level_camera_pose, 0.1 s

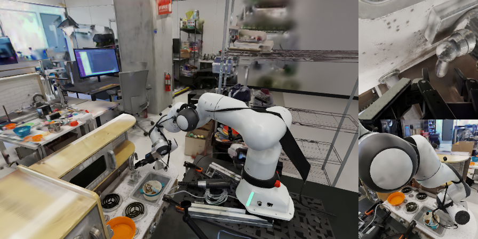R -310 833 1014, -84 53 -12, -21 -52 -83, 39. Camera 894, 0 42 91, 100 0 0
R423708503416553488479448417039

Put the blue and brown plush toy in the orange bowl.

R429703504416553488479447418038
